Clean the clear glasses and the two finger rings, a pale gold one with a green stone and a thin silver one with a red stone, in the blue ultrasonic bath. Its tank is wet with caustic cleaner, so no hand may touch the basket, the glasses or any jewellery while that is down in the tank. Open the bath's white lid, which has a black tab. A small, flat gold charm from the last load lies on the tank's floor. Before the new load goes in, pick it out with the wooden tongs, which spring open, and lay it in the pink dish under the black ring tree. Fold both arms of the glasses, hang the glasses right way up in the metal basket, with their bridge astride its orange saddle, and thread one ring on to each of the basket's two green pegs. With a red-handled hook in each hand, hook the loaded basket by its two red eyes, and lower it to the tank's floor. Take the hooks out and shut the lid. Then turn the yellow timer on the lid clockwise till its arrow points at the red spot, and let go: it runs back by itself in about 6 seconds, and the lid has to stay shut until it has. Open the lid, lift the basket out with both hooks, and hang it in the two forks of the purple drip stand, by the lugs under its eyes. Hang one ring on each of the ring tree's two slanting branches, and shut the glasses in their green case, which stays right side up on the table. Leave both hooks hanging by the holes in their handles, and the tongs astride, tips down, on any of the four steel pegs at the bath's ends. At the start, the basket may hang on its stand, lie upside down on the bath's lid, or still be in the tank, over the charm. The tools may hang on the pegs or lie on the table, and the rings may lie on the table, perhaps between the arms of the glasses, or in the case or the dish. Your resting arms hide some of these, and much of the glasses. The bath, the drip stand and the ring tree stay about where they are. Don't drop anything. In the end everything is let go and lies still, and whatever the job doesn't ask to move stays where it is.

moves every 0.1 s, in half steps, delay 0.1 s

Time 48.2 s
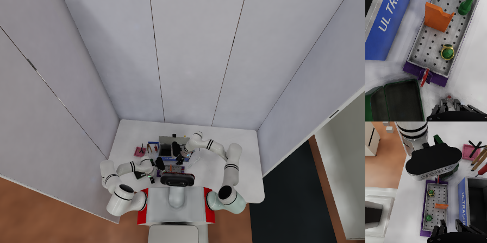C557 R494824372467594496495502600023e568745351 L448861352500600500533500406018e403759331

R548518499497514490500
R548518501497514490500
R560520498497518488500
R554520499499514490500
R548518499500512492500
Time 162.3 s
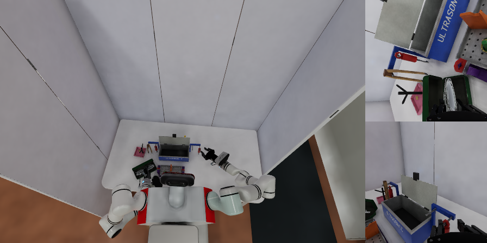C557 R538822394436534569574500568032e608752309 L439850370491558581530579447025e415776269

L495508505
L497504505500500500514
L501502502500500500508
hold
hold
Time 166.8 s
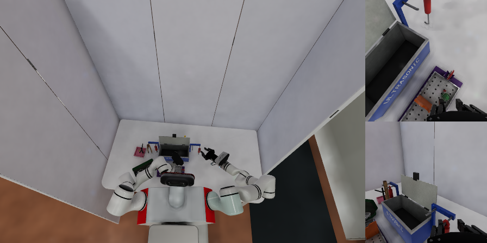C557 R538822394436534569574500568032e608752309 L490844360519596520555507417027e428777322

L513498509493490498500e499478540
L508500512496492499500
L509500510496492499500
L511498509493490498500e504480530
L509498504496494499500e495476533
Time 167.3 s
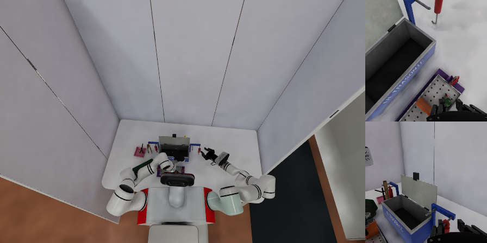C557 R538822394436534569574500568032e608752309 L492844362518597516563501422027e429774327

L500498506
hold
hold
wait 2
L501516502
L502530499
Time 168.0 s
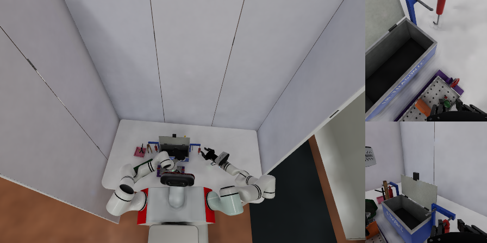C557 R538822394436534569574500568032e608752309 L493844362518597515564500423027e429772331

L501524498
L503518497e489488511
L502520499e486484516
L497518503
L499510502
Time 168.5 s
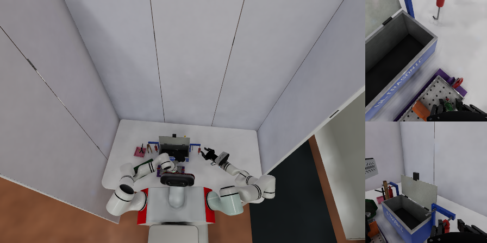C557 R538822394436534569574500568032e608752309 L493851362518597515564500423027e428770332

L500508500
L500504500499502498495e492492508
L499502498499502498495e493490510
L499500502500500500495
L502498499500500500495
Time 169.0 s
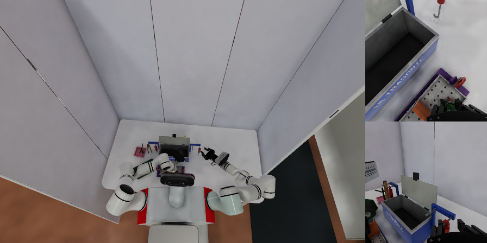C557 R538822394436534569574500568032e608752309 L492852362519597515564500423022e427770333

L502500499500500500495
L502500499500500500495
L502500499500500500495
L500500500500500500495
L500500500500500500495
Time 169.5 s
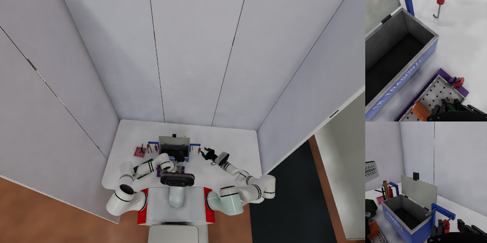C557 R538822394436534569574500568032e608752309 L493852362519597515564500423018e427769333

L500498500500500500509
L500494500
L500492500
L501490502
L501486502e495482518
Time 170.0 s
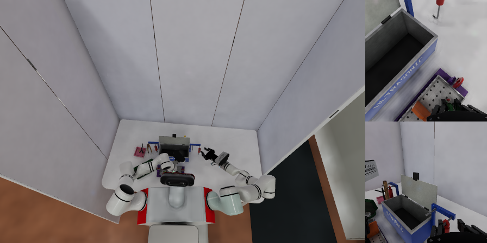C557 R538822394436534569574500568032e608752309 L493851362519597515563500423018e427769334

L501484502e493480521
L499490502
hold
hold
hold
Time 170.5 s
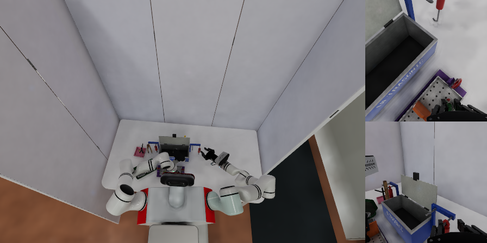C557 R538822394436534569574500568032e608752309 L493848362519597515564500423018e426766336

hold
L498476501500500500490
L498450501
L479438512510508499495
L456442521516518500495
L431448528521522500494
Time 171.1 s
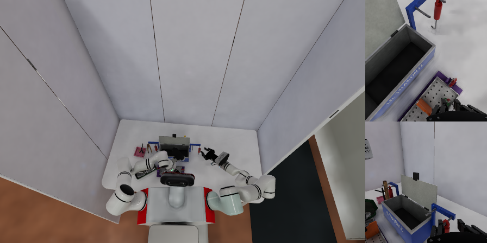C557 R538822394436534569574500568032e608752309 L491839363520596518560502420018e422763338

L423448530523524500504
L426462531521522502500
L430472530519520501500
L441480525516516500500
L436488524515514502500
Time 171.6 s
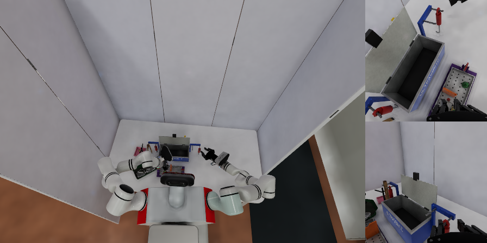C557 R538822394436534569574500568032e608752309 L472828371525592531541519411018e400754332

L435492527517516501500
L429496528518514503500
L428498526518514503500
L430500526517516501500
L426502525515514502500
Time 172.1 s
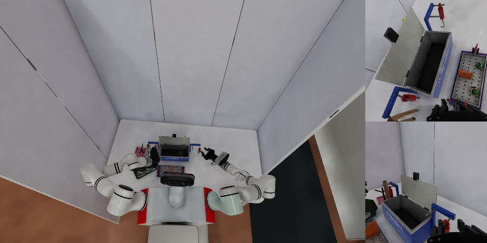C557 R538822394436534569574500568032e608752309 L457827377529587540527533410018e386747321

L424506525516514504500
L427508527518514505500
L434510523518512503500
L436514522518514505500
L434518525521516507500
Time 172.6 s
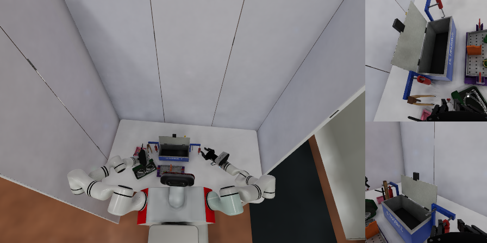C557 R538822394436534569574500568032e608752309 L439829384533580550511550414018e378737310

L447516519516512506500
L456516514516510504500
L463514517516512504500
L462516513512510505500
L473510514511508503500
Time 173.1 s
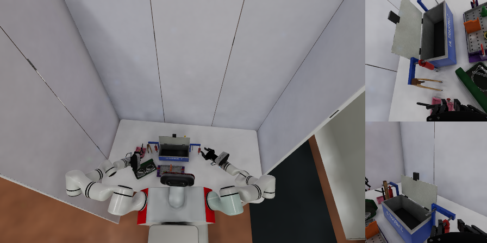C557 R538822394436534569574500568032e608752309 L428833387535575557500560420018e376734309

L484506511507506502500
L494508510
L500506516
L500508515502500499500
L501508512
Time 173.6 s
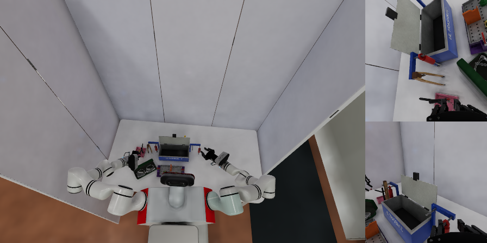C557 R538822394436534569574500568032e608752309 L425835391536573559496564423018e377734312

L501508510502502499500
L501506512
L501508512
L502504508
hold
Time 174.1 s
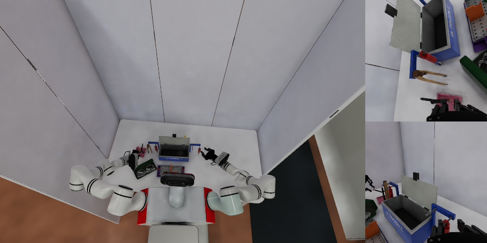C557 R538822394436534569574500568032e608752309 L425837393536572559496564423018e378735315

hold
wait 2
L501502504
L500506506
L501510512
L502512516
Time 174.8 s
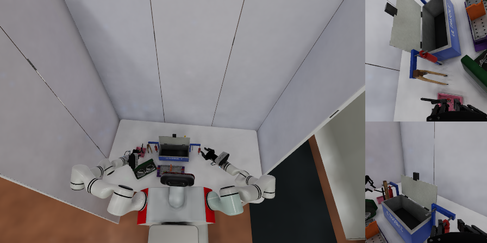C557 R538822394436534569574500568032e608752309 L425838394536572559496564423018e379736316

L503508512
L505506509
L502508508
L503508510
L503508510
